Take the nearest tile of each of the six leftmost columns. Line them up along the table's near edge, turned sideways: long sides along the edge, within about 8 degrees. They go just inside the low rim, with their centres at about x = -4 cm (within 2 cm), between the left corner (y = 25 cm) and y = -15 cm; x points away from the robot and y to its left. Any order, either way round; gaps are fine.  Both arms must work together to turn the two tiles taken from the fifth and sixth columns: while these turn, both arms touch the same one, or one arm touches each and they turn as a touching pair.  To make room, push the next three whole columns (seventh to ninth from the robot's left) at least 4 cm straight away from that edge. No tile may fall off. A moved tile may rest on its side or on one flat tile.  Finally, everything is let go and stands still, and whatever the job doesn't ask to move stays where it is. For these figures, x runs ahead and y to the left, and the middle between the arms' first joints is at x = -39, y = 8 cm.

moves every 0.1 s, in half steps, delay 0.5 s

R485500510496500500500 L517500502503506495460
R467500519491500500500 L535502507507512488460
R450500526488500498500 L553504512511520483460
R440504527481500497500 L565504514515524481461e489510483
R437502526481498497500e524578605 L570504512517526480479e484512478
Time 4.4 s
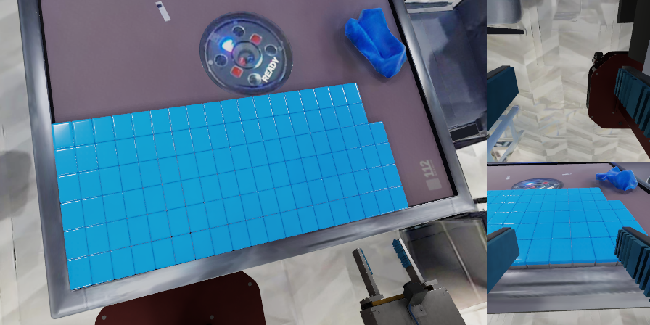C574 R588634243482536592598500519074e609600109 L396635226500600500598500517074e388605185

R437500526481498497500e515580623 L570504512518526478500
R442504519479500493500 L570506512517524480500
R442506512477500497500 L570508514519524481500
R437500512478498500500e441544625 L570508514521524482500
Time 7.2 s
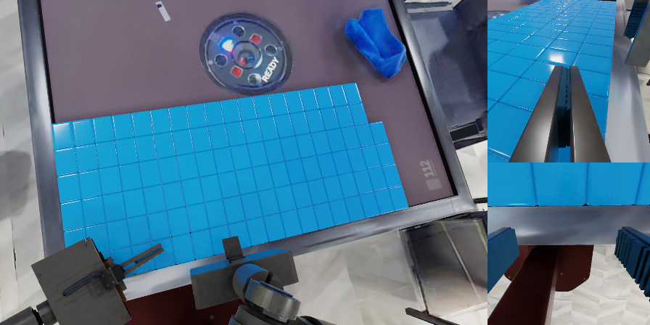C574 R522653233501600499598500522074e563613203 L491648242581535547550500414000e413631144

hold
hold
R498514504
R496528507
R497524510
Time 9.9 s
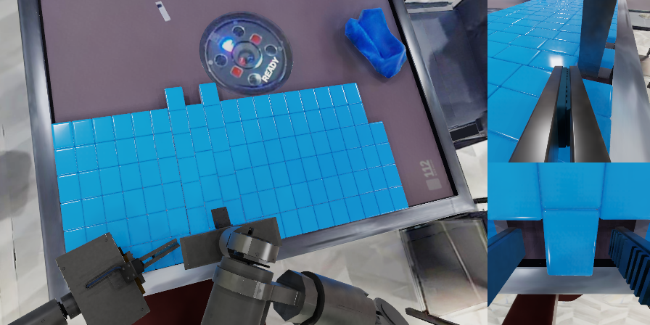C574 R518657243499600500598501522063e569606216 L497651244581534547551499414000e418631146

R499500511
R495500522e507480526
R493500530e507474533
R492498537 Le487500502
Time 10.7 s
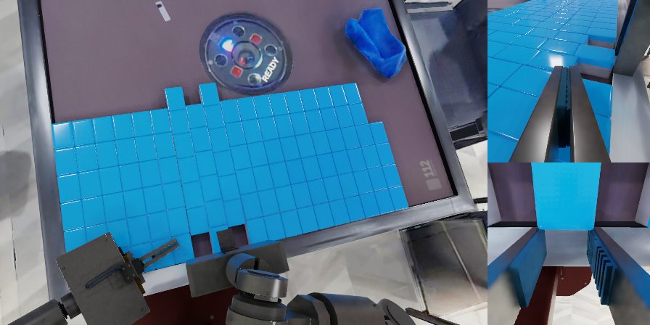C574 R520658237500600499597500522031e573608216 L497651244581534547551499414000e418631146

R494500524 L501520485
R496500512 L502512488
Re506492510 L502504492
R499490497e508492511 L514502496
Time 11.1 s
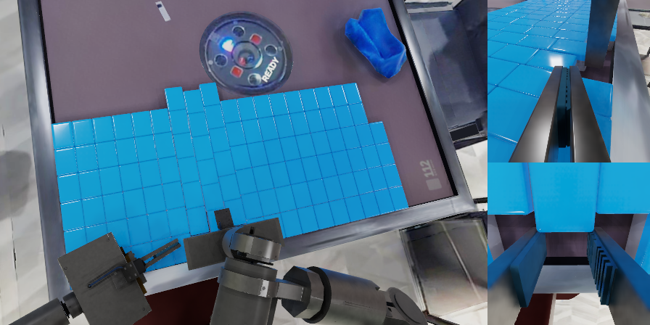C574 R519658246500600499598500522031e573603220 L498652244581534547550500414000e417631146

R502482492 L523504499
R503482495 L528502499
R503482499 L528502499
R501484498 L523502499
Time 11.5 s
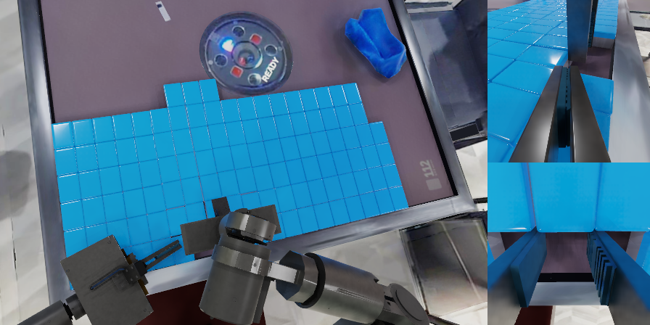C574 R518658249500600499598500522031e571600222 L498653243581533548551500414000e417631145

R501488498 L519502499
R496494498 L510484503e490500511
R492498498 L501464507e484500517
R490500497 L504480484501486498500
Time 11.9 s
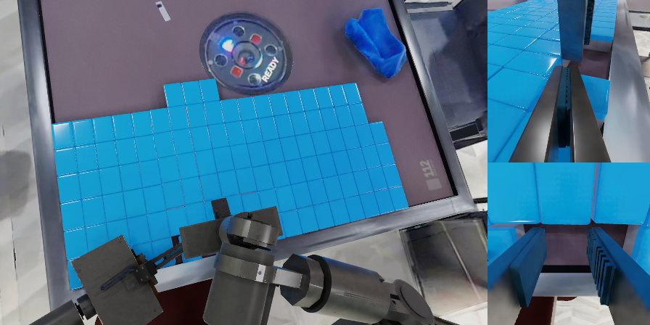C574 R517655249500600500597500522031e572599223 L502653243581533549551501414000e420631145

R493500496 L508496468502470496500
R476502490500500500517 L510504469502476496500
R458502485500500500517 L508502477502484496500e511496449
R452502484 L504500488501492498500e484502483
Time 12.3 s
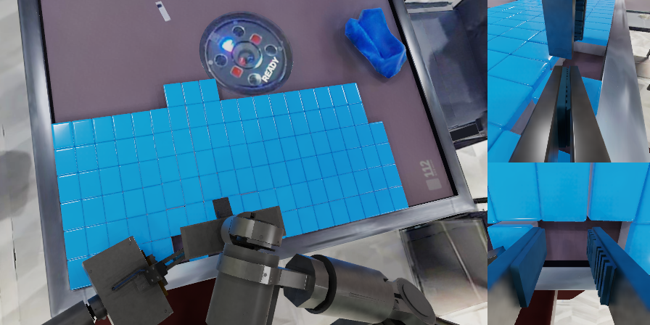C574 R518652249500600500598500522031e571598224 L506652242581534547551499414000e424631143

R453502487 L505498496
R472500492 L503498499
R492498498
hold
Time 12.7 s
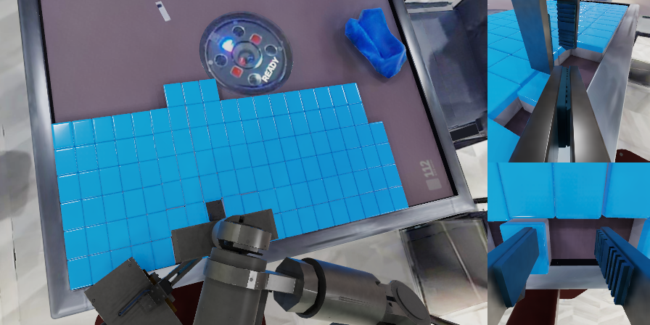C574 R514652247500600500598500522045e568597223 L507651238573532560564499423000e433631131

hold
hold
hold
hold
